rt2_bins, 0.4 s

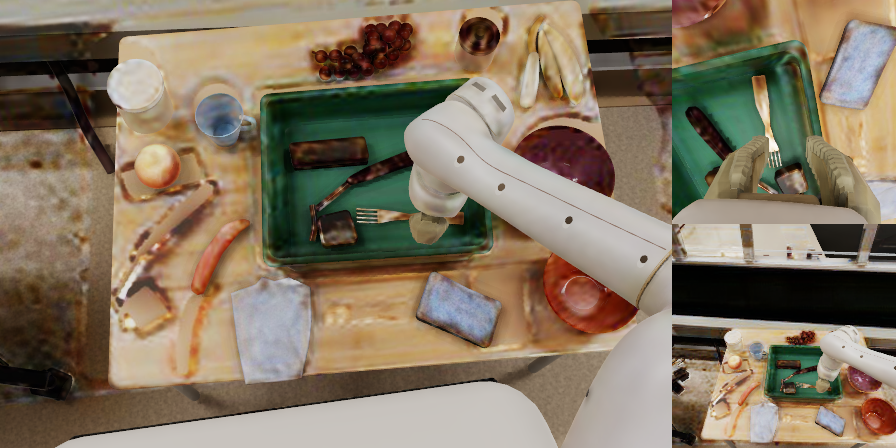R 499 -195 106, 0 0 -100, -95 30 0, 45. Camera 134 -12 1250, 31 -4 -95, -13 -99 0

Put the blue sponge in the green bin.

0 111 123 132 128 128 120 103
